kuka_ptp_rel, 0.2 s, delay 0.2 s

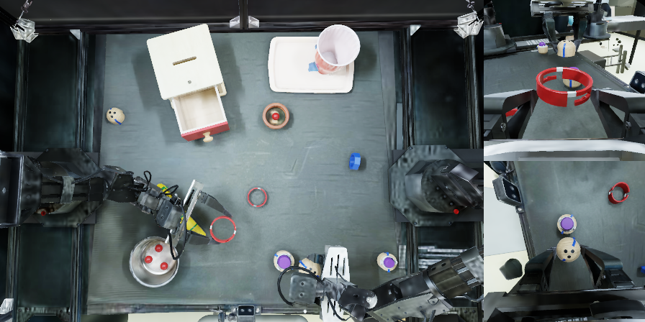R joints 39 0 32 -23 44 61, -194 -151 83, 4 38 -93, 99 -11 0, 47. L joints -1 14 58 25 -67 -7, -95 51 103, -42 -90 -14, -91 42 0, 56. Camera 3 -6 849, 8 1 -100, 0 -100 -1

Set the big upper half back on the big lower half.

R: PTP_REL {A1 -1.49, A2 1.55, A3 -1.80, A4 0.50, A5 -0.19, A6 -1.56}
R: GRIP(3.9)
L: GRIP(16.5)
